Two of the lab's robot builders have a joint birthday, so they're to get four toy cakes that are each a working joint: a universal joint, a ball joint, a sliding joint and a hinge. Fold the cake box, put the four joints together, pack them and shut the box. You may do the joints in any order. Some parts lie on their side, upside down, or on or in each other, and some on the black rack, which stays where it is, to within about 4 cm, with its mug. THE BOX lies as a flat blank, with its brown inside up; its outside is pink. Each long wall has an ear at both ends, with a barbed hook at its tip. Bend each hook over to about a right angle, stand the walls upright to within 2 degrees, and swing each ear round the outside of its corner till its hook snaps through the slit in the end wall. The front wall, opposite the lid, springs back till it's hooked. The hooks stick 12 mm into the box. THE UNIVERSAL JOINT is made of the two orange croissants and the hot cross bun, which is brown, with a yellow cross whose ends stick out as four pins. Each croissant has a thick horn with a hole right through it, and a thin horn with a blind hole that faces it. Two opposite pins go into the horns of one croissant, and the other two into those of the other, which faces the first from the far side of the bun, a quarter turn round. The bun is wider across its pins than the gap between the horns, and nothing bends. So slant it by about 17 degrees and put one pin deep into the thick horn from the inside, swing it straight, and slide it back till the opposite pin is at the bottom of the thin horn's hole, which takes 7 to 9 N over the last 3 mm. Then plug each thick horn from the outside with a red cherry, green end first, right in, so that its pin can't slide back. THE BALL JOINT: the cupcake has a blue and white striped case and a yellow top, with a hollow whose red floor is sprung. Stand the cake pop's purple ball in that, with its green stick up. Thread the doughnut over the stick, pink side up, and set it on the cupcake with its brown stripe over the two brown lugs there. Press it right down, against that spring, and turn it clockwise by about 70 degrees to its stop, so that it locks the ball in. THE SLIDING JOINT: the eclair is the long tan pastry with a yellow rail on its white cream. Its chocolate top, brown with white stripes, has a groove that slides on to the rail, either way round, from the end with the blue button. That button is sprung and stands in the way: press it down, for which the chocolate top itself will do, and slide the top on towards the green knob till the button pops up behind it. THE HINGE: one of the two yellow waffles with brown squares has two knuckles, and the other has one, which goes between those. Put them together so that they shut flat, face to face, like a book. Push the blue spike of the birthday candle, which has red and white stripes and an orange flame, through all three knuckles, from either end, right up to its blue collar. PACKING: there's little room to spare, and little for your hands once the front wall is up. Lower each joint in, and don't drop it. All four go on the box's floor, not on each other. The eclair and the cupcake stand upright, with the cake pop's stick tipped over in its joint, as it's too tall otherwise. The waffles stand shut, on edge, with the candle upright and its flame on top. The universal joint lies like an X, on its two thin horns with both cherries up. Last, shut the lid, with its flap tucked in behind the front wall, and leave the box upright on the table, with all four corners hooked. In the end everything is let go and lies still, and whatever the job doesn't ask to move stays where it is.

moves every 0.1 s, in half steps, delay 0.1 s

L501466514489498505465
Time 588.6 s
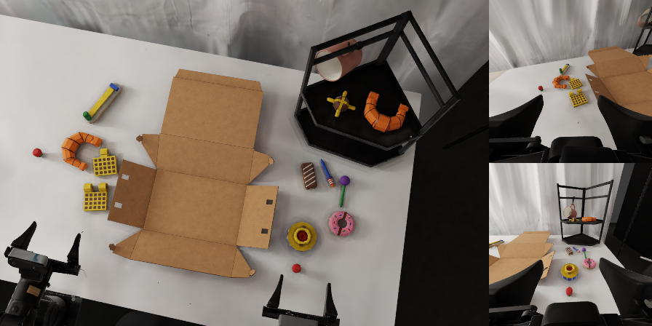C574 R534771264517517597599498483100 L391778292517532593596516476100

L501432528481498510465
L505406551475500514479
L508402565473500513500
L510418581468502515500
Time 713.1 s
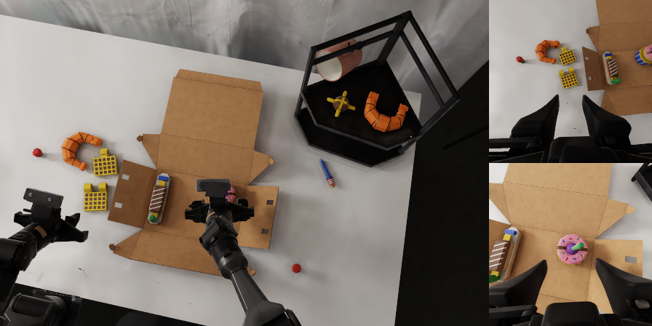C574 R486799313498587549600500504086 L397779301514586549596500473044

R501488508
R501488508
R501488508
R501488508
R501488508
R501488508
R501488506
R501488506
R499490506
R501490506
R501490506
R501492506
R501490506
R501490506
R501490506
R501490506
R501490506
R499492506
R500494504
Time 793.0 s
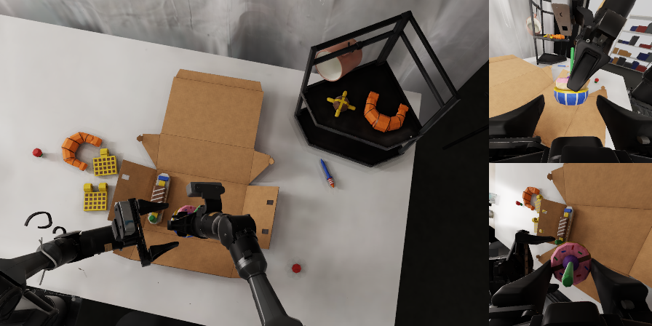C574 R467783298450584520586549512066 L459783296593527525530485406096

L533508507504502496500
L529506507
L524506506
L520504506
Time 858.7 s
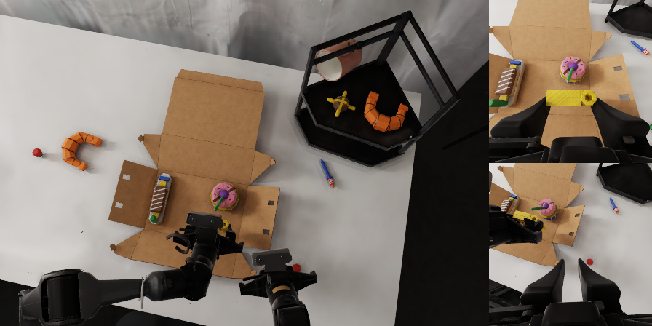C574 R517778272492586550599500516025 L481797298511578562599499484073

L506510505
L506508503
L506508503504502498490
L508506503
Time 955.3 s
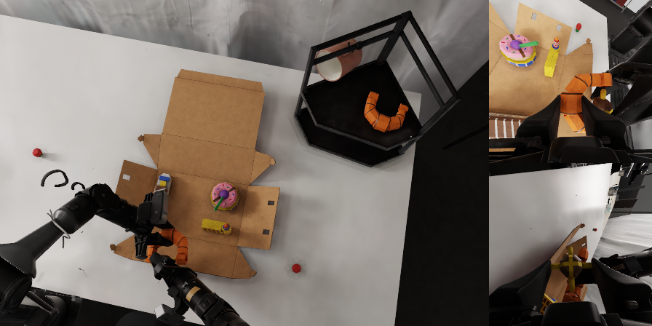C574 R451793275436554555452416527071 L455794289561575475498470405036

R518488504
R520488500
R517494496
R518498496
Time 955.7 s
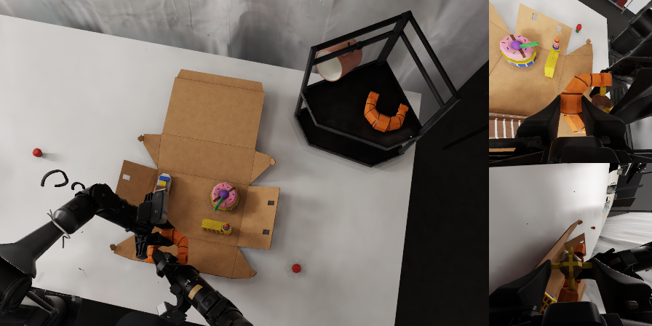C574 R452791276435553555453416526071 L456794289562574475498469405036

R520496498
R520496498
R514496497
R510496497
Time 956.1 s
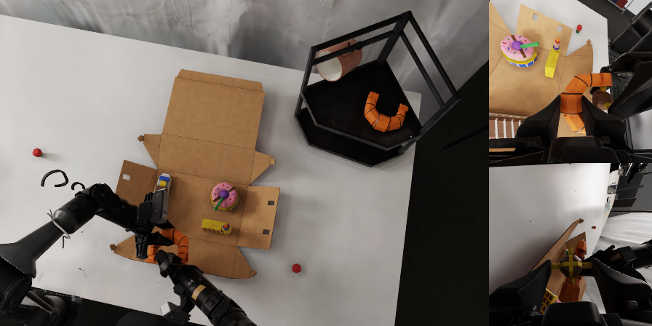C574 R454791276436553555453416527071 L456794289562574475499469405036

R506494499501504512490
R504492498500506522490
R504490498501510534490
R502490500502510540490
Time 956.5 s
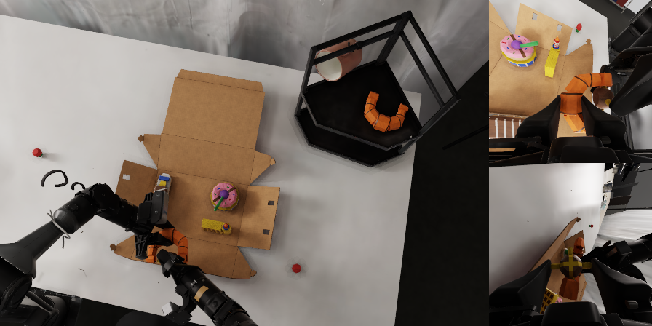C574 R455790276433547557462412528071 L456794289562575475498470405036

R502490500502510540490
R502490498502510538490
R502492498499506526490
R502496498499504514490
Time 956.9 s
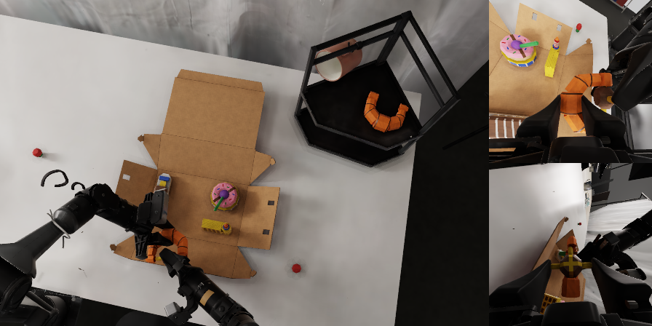C574 R455788277428532562481406528071 L455794289562575475498470405036

R502498496497502506490
R502500496
hold
hold
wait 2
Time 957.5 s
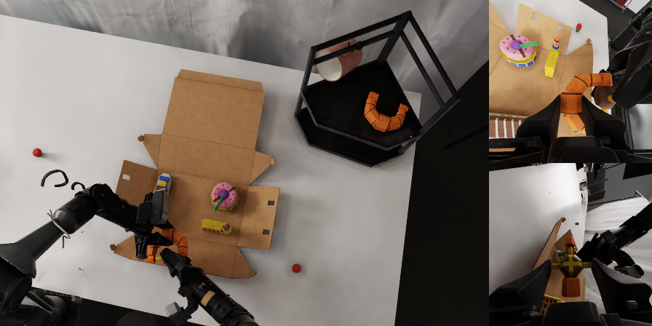C574 R455788277428531562483406528071 L455794289562575475498470405036

hold
hold
hold
hold
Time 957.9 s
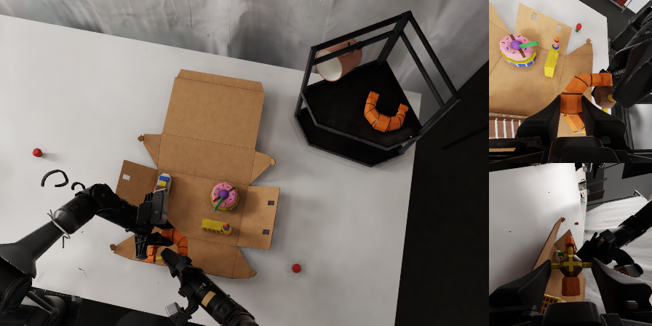C574 R455788277428531562484405529071 L456794289561575475498470405036

R500502500
R500502498
R500502498
hold
hold
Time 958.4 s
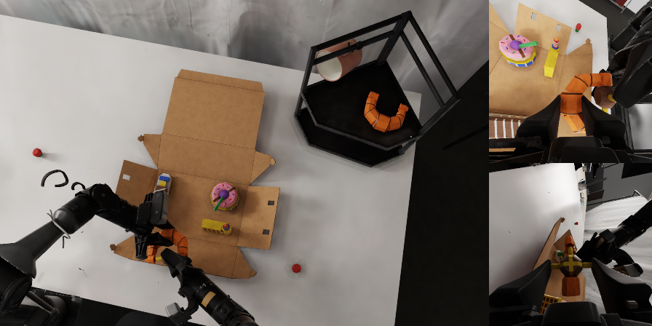C574 R455788276428531562485405529071 L456794289561575474498469405036

hold
R500504498
R500504498
R500504498
R500504498
R500504498
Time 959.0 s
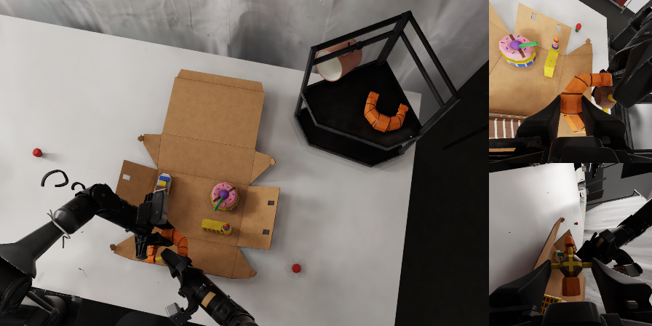C574 R455788276428530563485405529071 L456794289561575474498469405036

R500504498
R500504498
R500504500
R500504500
R500504500
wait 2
R496504500
R494504499
R490502499
R488500499
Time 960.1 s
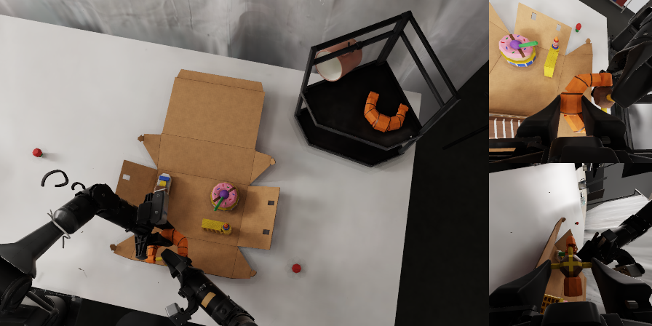C574 R455789276428531563485406529071 L455794289561575474498469405036

R484500500
R482500500
R478496498502494500490 L508492505500496498490
R475492494502492502490 L513488509498492496490
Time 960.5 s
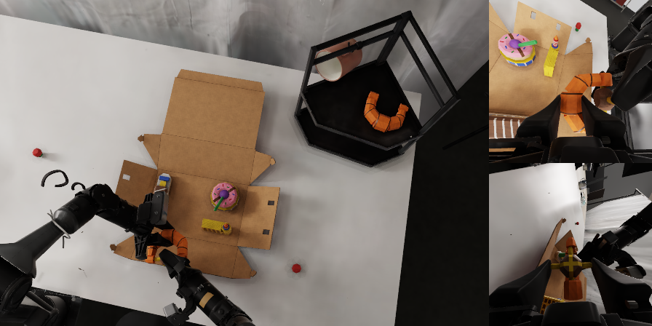C574 R454789276429531563485406530071 L455794289561575474497470405036

R469488489504490502490 L519482512499490494490
R465484487504488504490 L525478514499488492490
R469486489504488504490 L523478514499488492490
R471486489504490502490 L523478512499488494490
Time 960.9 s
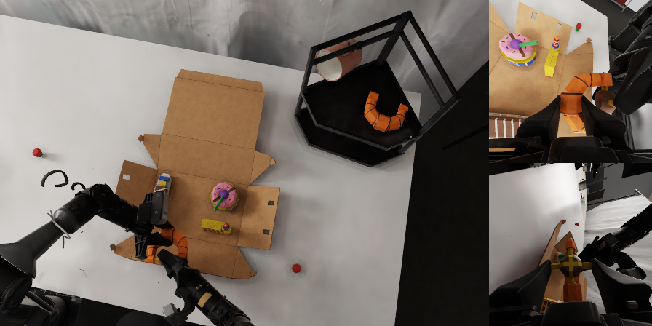C574 R453789276428531562485406529071 L455794289561575475498470405036

R471486489504490502490 L523478512499488494490
R471486489504490502490 L523478512499488494490
R471486489504488502490 L523478512499488494490
R473486489504490502490 L521478514499490492490
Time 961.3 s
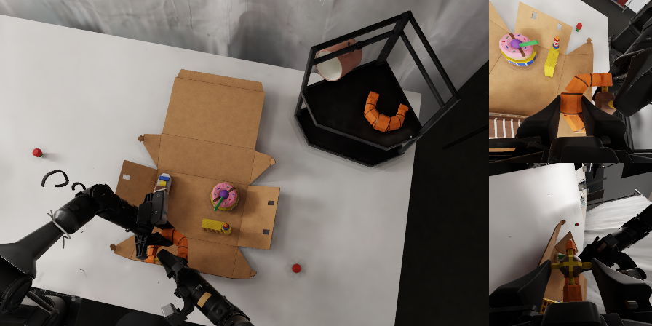C574 R452789276428531562485406529071 L456794289561575475498469405036

R473486489504490502490 L521480514499490492490
R473486489504490502490 L521480514499490492490
R481490492504492502490 L515484512501492494490
R484492494502494500490 L511488507500494496490
R488494497 L509490507500496496490
R492496499502496500490 L506492505500498498490
R496498502500498498490 L502496502500500498490
R500500502500500498490 L498498500500502498490
hold
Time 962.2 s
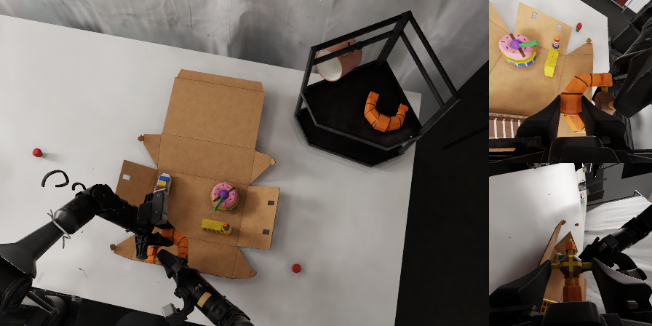C574 R452789276428531562485406529071 L456794289561575475498470405036

hold
hold
hold
hold
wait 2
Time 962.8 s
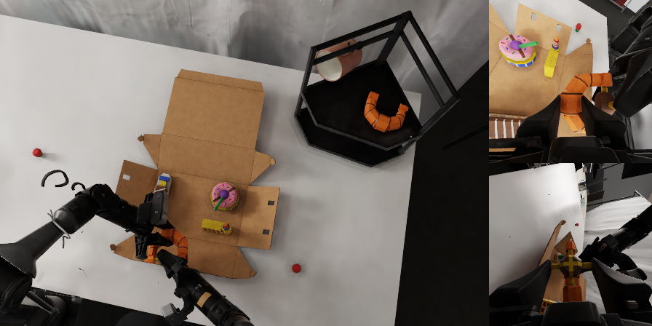C574 R452789276428531562484406529071 L456794289562575475497470405036

hold
hold
R500500500500500500523
R500500500500500500523
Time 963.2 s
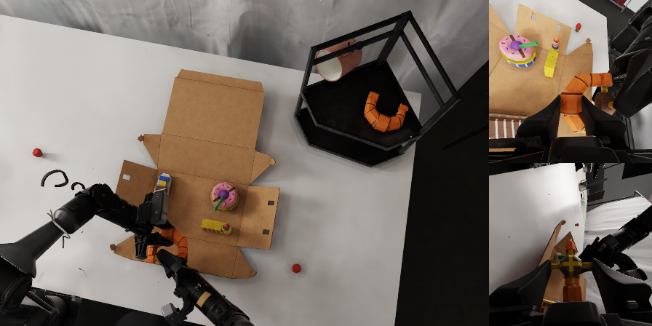C574 R452789276428531562484406529074 L455794289562575475497470405036

R500500500500500500519
hold
R500496500
R500496502
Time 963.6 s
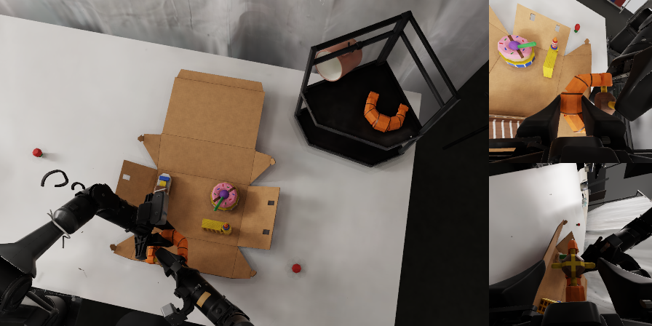C574 R452790276428532562483406530093 L456794289562574474497469405036

R498494502
R520486482
R542478464
R553472449502498502500
R554472443502496500500
R522456442510484497500
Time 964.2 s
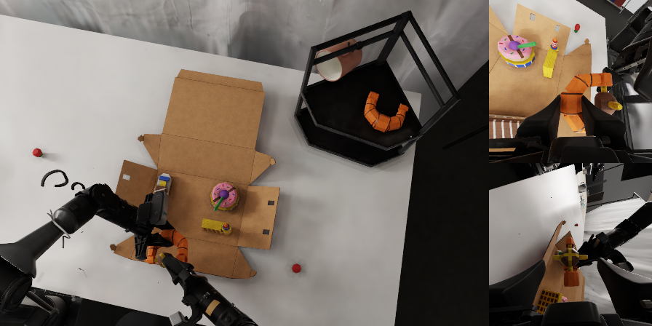C574 R459785269427530561484405528093 L456794289562574474497469405036

R491444443518474496500
R477430444527468495500
R474420441533464493500
R486400462533472491500
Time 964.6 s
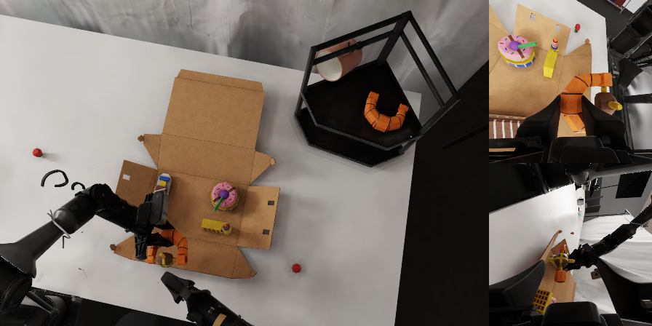C574 R458774260419526553478403513093 L456794289562574474497469405036

R500386482531482489500
R520402522511506491460
R537424558493526493460
R545454577478538500473
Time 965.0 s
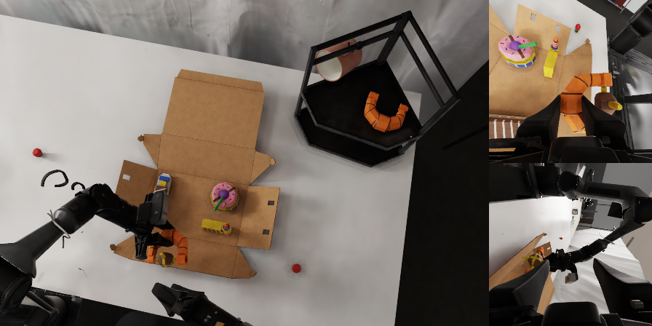C574 R459758261419525553472404502059 L456794289562574474497470405036

R545470579471540505493
R543482575469540509500
R541488570469538513500
R539494570468538515500
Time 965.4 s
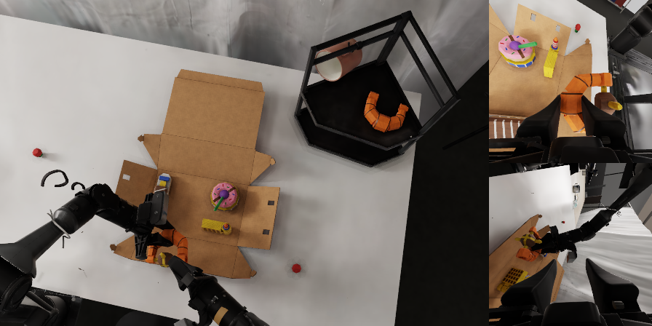C574 R467753273432530567477405520052 L456794289562574474497470405036

R540498568468538517500
R540504568468538519500
R540506566468538519500
R540508564468538521500
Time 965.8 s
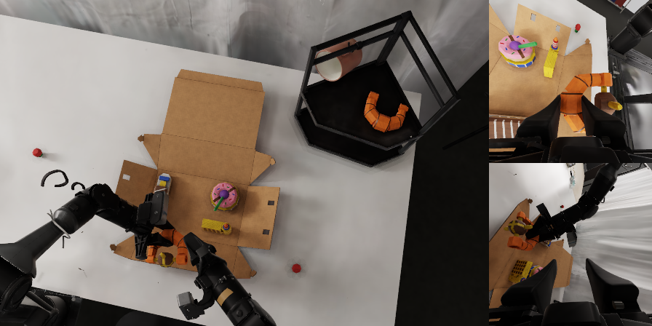C574 R473754285445539574490409540052 L456794289562574474497470405036

R542506560470540523500
R545508559472540523500
R545510559472542523500
R549512557476540522500
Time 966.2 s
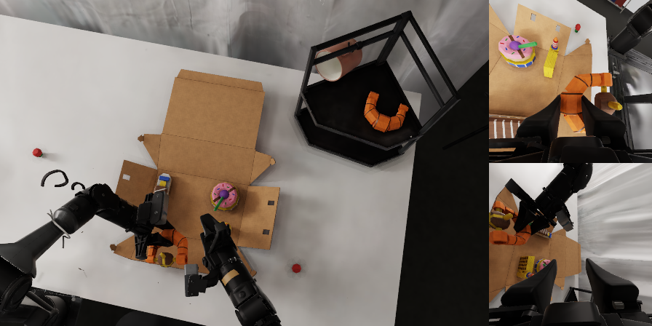C574 R480755294457546578511417554052 L456794289562574474497470405036

R551514555476540522500
R549514549478538520500
R544514540480534520500
R537512534484530519500
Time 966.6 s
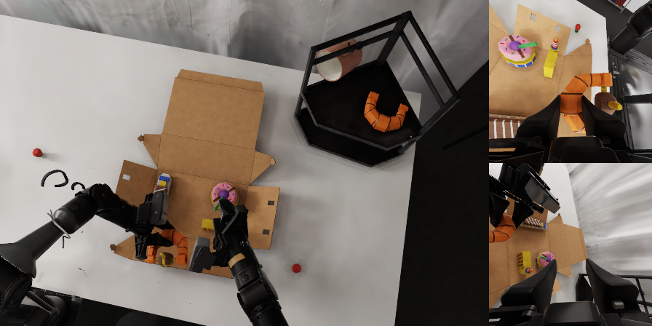C574 R489758301469552580530426560052 L456794289562574474497470405036

R524506522491520511500
R520506520493516511500
R518504518495514510500
R518504518495514508500
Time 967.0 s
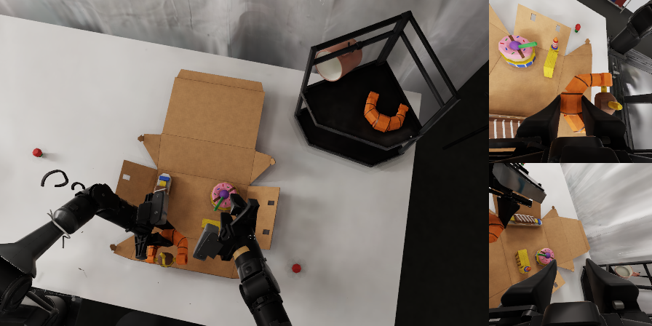C574 R493759304475554580540430560052 L456794289562574474497470405036

R517504516493514509500
R517504516493512507500
R517504516495512508500
R515506515495512508500
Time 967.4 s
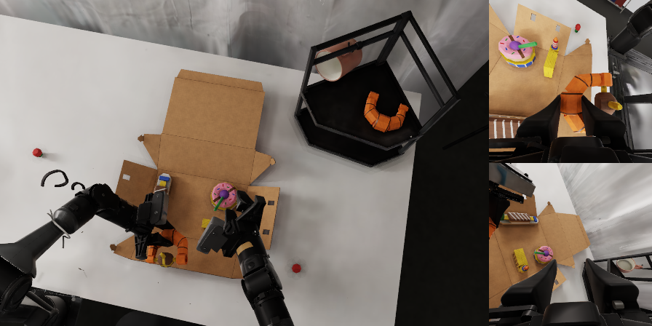C574 R496760306478556580545433559052 L456794289562574474497470405036

R509504513497510508500
R505502511497506506500
R503500508
R501498506
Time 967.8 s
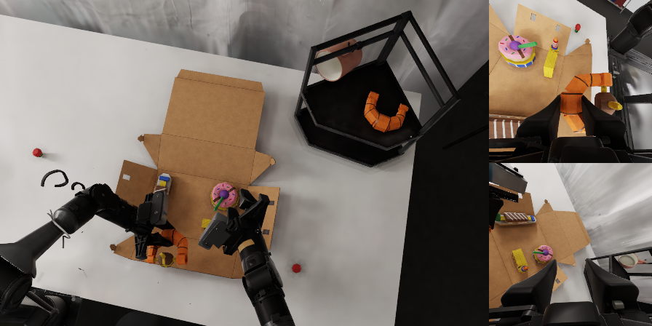C574 R497760307480557580549436559052 L456794289562574474497470405036

R501498506
R499500506
R499500506
R499498506
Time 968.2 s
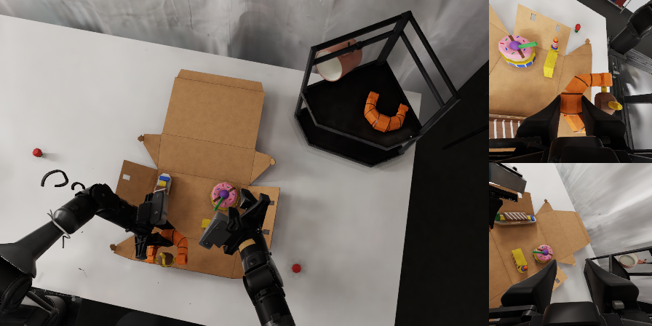C574 R497760307480557579549436559052 L456794289562574474497470405036

R499500506
R499500506
R499498506
R499500506
R499500506
R499500506
R521506516495514510500
R542514526488528515500
R557520532484538523500
R561524530482542524500
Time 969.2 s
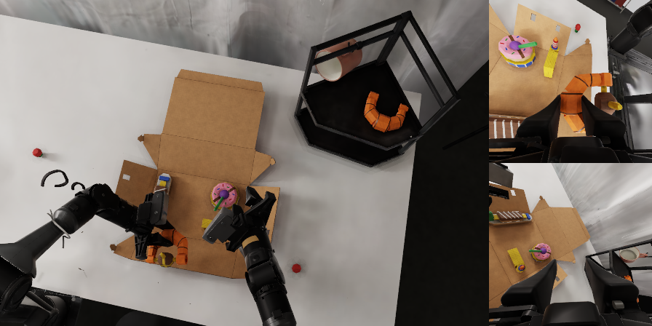C574 R502762309486560579558441556052 L456794289562574474497470405036

R564526526482542524500
R562528524481542526500
R562530520483544527500
R563532516483544527500
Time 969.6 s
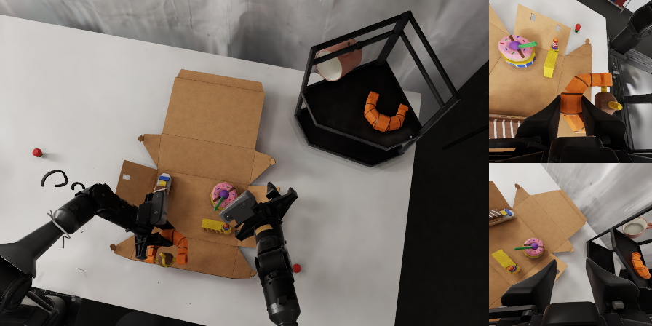C574 R513767313496567574577455546052 L456794289562574474497470405036

R563534512483544527500
R564534508483542527500
R560536504485542527500
R558538500485542527500
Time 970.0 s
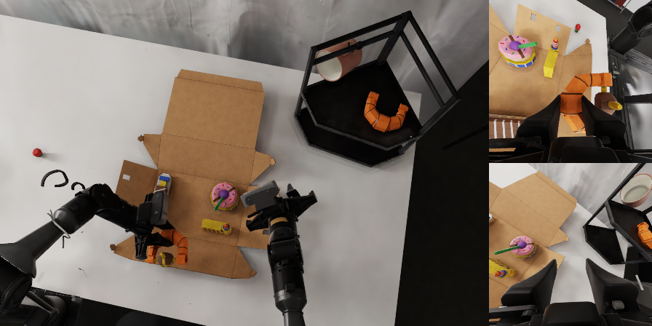C574 R523772313504574567590469530052 L456794289562574474497470405036

R557540493485544529500
R557542489483542529500
R552546483483542530500
R548548479483542530500
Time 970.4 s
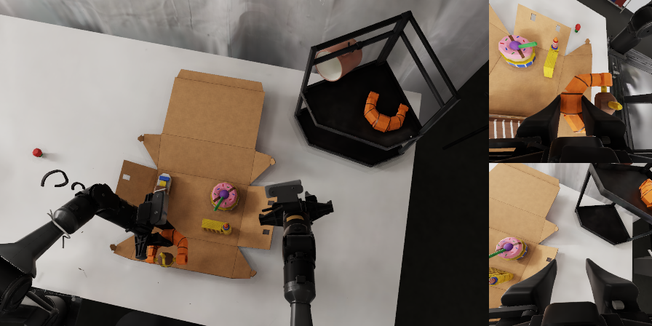C574 R533779311508581558598484510052 L456794289562574474497470405036

R541552472483540530500
R536558463483540530500
R529564453479538532500
R524566444477536532500
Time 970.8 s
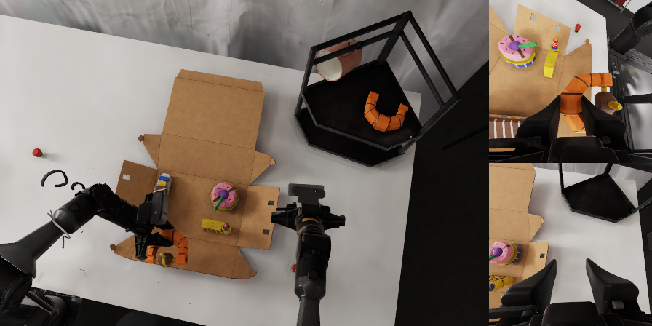C574 R539786305506587549599499489052 L456794289562574474497470405036

R511562433473528530500
R497556423469520527500
R492544437474512520500
R482532434471498511500
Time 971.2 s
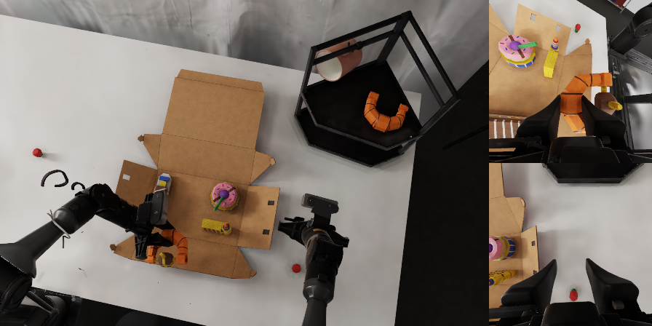C574 R540795294499594535596510475052 L456794289562574474497470405036

R475522427467486507500
R478516440473486505500
R480508438474478499500
R482502440476474494500
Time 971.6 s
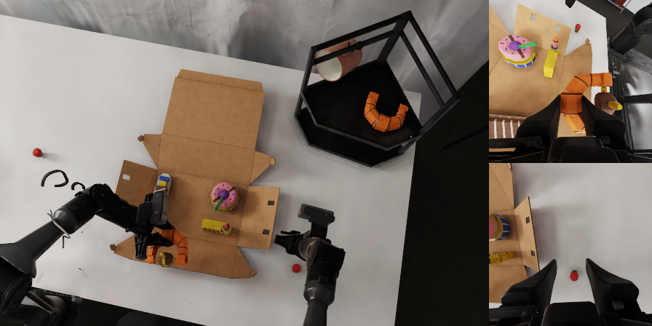C574 R537797285493598521597511480052 L456794289562574474497470405036

R485500450480476494500
R489496453481476492500
R492496455481476490500
R494494459483476490500
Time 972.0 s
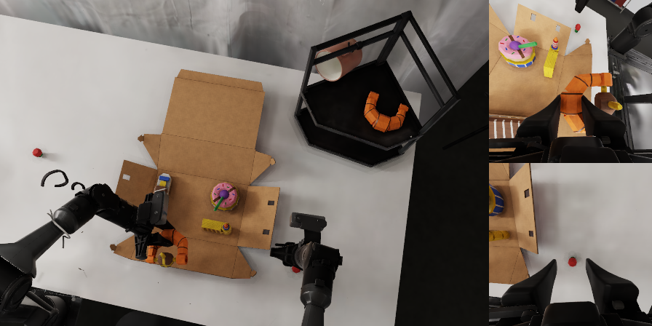C574 R534796278495599509600505492052 L456794289562574474497470405036

R497494470489482493500
R500502480492486495500
R499510488494490495500
R499516488494490495500
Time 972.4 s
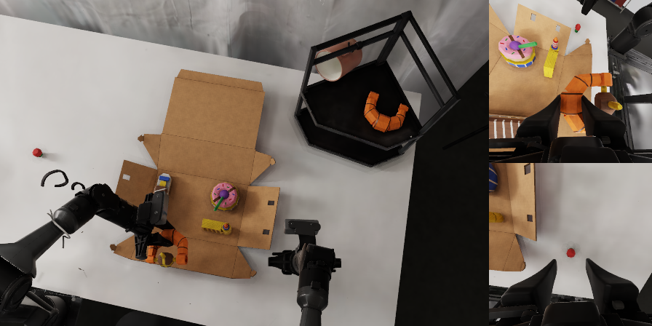C574 R534796274498600504600502500052 L456794289562574474497470405036

R499520486494492495500
R501522486494492495500
R501522488494492495500
R501518494496494498500
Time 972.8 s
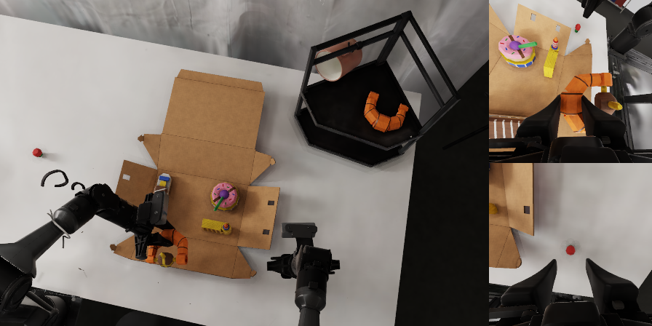C574 R534798272500600501600500503052 L456794289562574474497470405036

R500514498
R500510500
R500508500
R500508500
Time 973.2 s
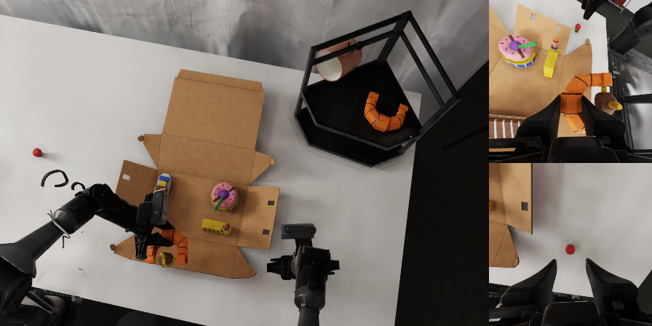C574 R534798271500600500600500504052 L456794289562574474497470405036

R500508500
R500508500
R500508500
R500508500
R500506500
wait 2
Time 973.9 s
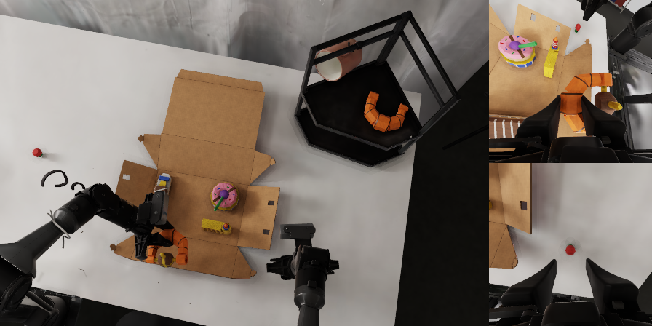C574 R534799271500600500600500505052 L456794289562574474497470405036

hold
R500516502500486500500
R500530504500474500500
R498540504500464498500
R497540506502464500500
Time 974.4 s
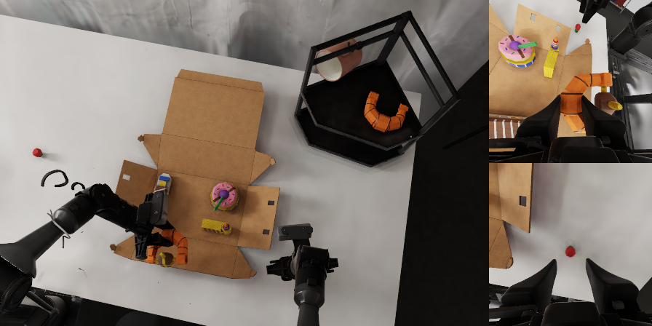C574 R534803271500600499599500516052 L456794289562574474497470405036

R497528506502472500500
R500522504502484500500
R500520504
R500520502
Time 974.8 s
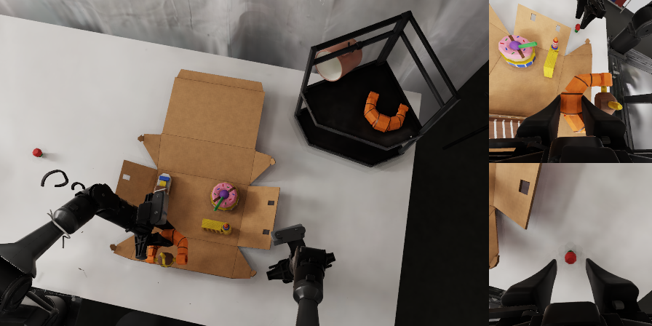C574 R534808272501600500596499529052 L456794289562574474497470405036

R498512502
R498512502
R498514502
R498516500
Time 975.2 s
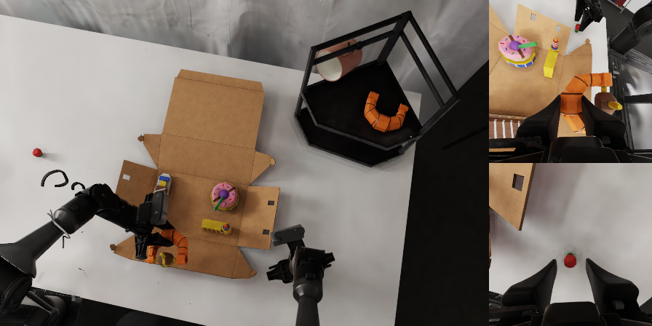C574 R534810272501600500596499529052 L456794289562574474497470405036

R498516500
R498510500
R498504502
hold
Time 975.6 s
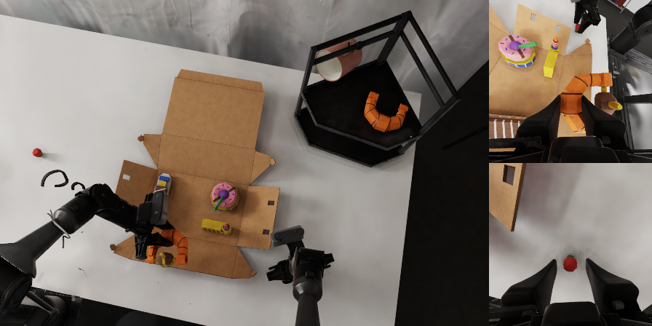C574 R534812272501600500596499529052 L456794289562574474497470405036

hold
hold
R498500502500502500460
R498500502500502500460
R498500500500502500462
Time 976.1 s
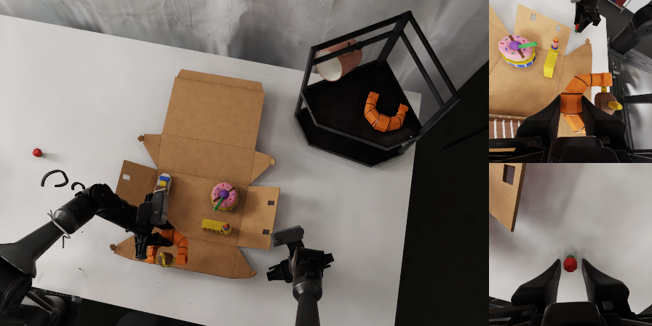C574 R534812272501600500596499529021 L456794289562574474497470405036

R500500502500502500479
R500500502500502502479
R500498502500502502479
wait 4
R500470500 L497484508514502497490
R500442500 L494466516527504493490
